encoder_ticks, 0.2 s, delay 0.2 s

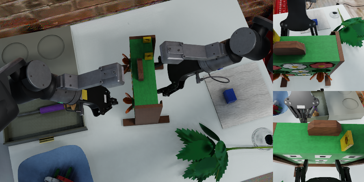R joints 65 64 -86 -97 46 15 43, 423 -124 138, 15 69 -71, 98 -19 1, 64. L joints -92 37 117 -90 -54 12 -43, 396 7 128, -11 -59 -80, -98 19 0, 0. Camera 157 14 980, 28 -8 -96, -28 -96 0
2792,2776,1069,949,2571,2221,2541,64,1006,2465,3382,1019,1433,2184,1554,0

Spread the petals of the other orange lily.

2792,2776,1069,949,2571,2221,2541,64,1004,2450,3374,1010,1423,2203,1566,0
